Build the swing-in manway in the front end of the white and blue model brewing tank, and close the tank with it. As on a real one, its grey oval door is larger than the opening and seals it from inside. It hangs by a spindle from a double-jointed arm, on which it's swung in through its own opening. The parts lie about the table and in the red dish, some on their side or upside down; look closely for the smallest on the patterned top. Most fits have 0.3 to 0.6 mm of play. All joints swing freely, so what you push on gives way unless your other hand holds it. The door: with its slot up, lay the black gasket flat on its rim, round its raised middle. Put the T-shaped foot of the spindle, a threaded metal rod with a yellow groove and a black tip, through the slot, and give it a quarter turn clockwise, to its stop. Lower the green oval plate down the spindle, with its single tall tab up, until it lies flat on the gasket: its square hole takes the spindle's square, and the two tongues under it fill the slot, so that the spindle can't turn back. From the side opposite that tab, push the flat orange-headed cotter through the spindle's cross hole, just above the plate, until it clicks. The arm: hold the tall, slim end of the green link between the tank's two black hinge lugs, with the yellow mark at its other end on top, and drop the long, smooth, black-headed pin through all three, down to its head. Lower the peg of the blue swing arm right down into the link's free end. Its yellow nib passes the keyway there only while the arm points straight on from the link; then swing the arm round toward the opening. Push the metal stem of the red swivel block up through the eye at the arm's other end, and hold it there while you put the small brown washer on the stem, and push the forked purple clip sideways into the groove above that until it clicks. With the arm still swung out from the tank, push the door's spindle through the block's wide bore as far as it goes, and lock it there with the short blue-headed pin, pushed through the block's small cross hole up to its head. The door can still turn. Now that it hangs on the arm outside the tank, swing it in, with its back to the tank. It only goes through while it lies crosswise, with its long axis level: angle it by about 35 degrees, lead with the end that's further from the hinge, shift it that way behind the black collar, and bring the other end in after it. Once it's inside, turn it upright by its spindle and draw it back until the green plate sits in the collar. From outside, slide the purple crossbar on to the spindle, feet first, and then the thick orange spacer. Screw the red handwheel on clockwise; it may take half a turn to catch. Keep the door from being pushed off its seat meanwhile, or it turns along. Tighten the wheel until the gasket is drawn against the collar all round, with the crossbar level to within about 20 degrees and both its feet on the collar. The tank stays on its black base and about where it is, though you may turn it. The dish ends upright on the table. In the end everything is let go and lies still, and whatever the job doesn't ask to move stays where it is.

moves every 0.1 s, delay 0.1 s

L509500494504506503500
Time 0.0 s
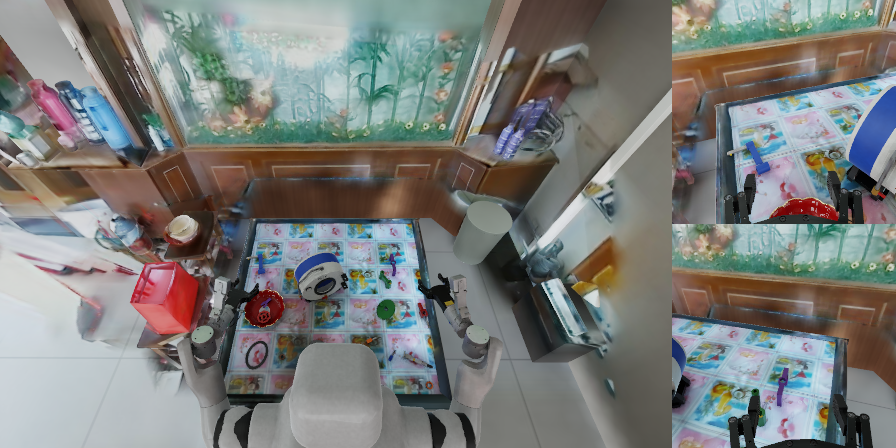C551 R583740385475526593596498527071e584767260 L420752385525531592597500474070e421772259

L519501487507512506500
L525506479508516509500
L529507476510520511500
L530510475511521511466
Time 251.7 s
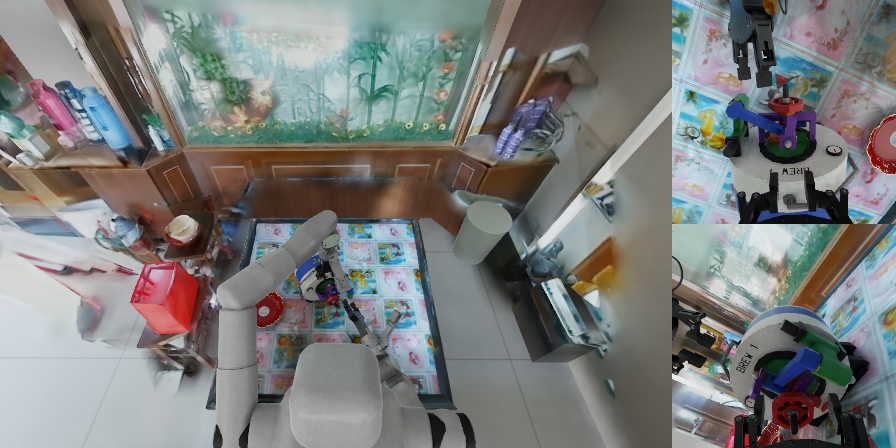C551 R513775378456501590547585522061e579767249 L493749390502600500409502458025e443670330

R502500500 L500495501
L500497501
L500498501
L500498501
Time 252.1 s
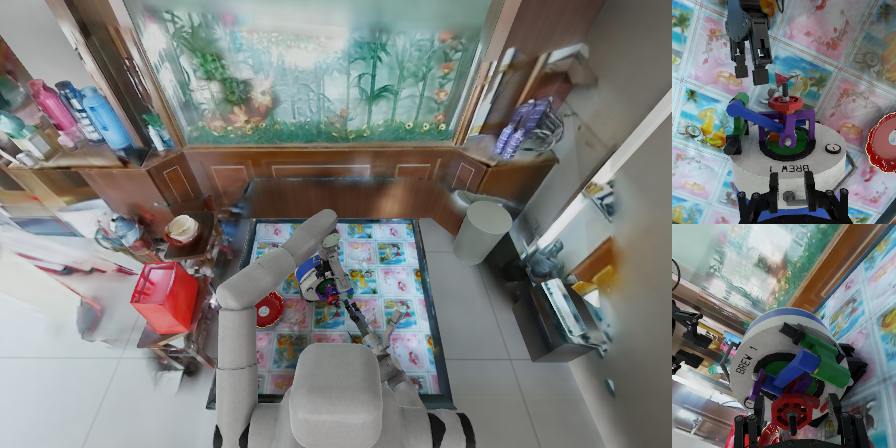C551 R513775378456501590547585522061e579767249 L493748390502600500409502458025e443669330

L500498501
L500498501
hold
hold
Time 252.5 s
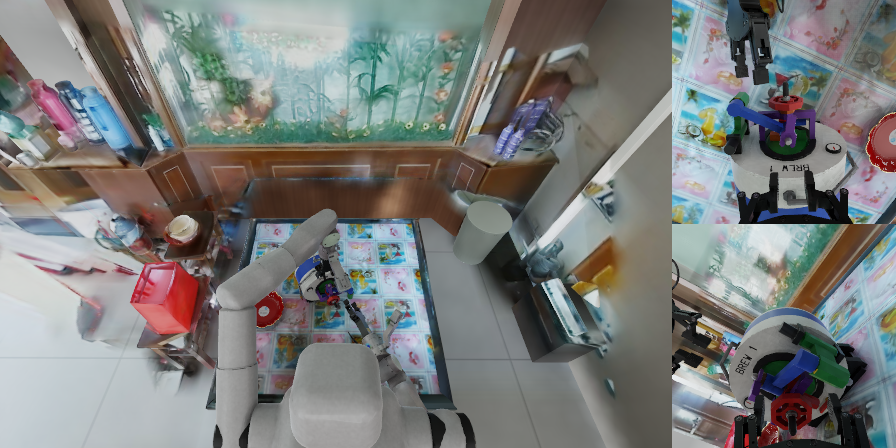C551 R514775378456501590548585522061e579767249 L493747390502600500409502458025e443669330

hold
hold
hold
hold
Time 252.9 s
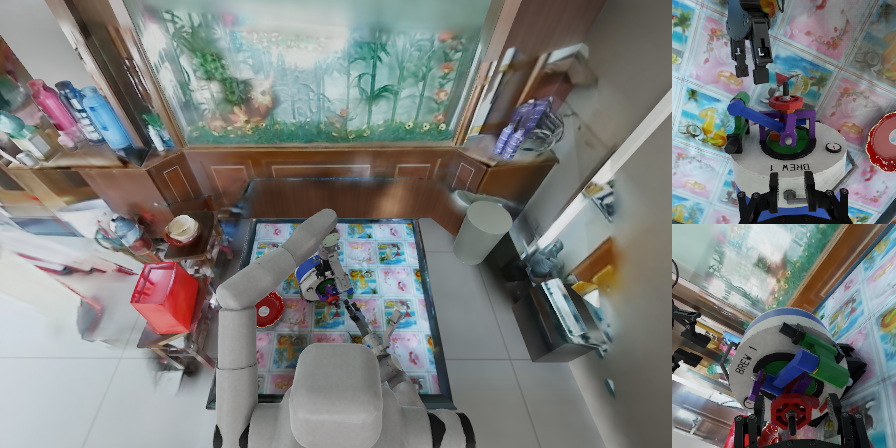C551 R514775378457502590548585522061e579767249 L493747390502600500409502458025e443669330

hold
hold
hold
hold
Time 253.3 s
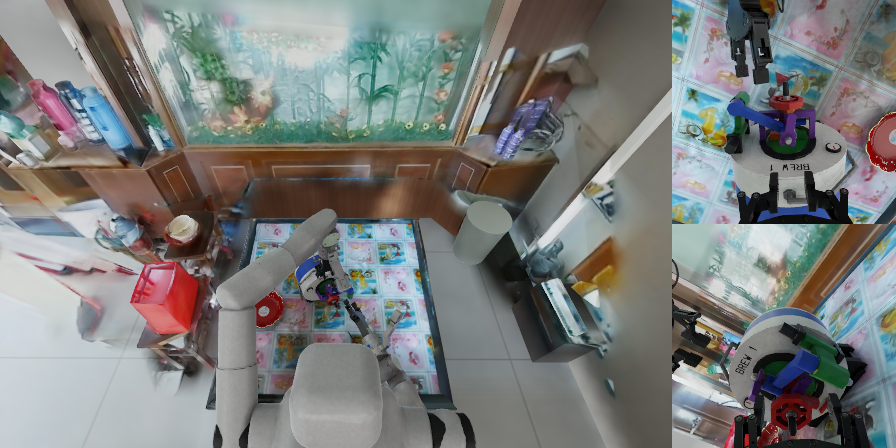C551 R514775378457501590548585522061e579767249 L493747390502600500409502458025e443669330

done
